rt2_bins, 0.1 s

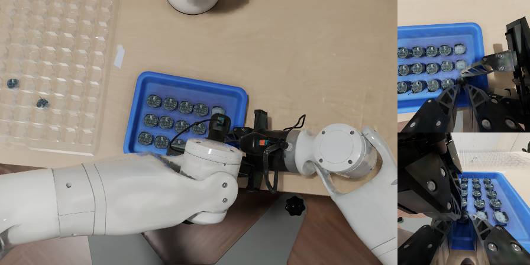R 420 -28 17, 6 79 -61, 100 -8 0, 25. L 409 -19 33, 27 -7 -96, -20 -98 2, 8. Camera 296 19 869, 18 -1 -98, 5 -100 2

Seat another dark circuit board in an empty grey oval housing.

0 128 128 128 128 128 128 192 128 128 127 128 128 126 185
